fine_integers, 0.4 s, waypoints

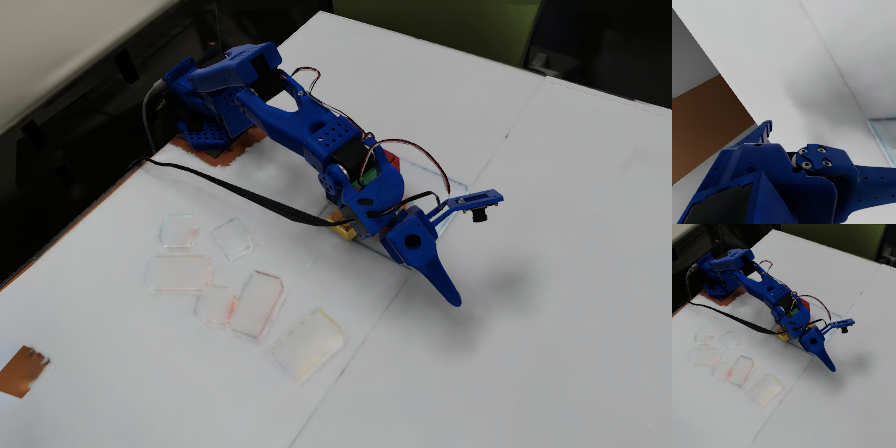R 390 -69 44, 80 -13 -59, -44 53 -72, 115. Camera 515 -321 536, -44 41 -80, 78 62 -11
39015,-6850,4405,-10351,20443,-6923,11452

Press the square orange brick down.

38445,-6771,3543,-10584,20897,-6611,11520
